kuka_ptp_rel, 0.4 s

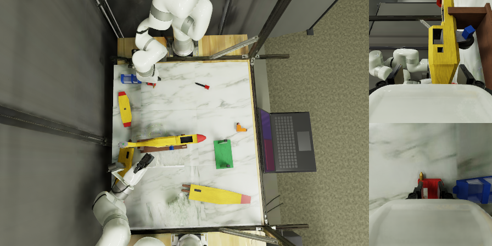R joints -40 -14 -13 1 27 147, 185 -322 36, 0 0 -100, 99 -17 0, 27. L joints 56 32 -54 -85 93 68, 173 85 141, -66 -76 0, -1 0 -100, 84. Camera 16 134 1284, -1 -17 -98, -100 3 0

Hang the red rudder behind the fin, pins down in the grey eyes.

R: PTP_REL {A1 0.06, A2 0.02, A3 -0.05, A4 0.08, A5 0.03, A6 -0.04}
R: GRIP(68.0)
L: GRIP(84.1)
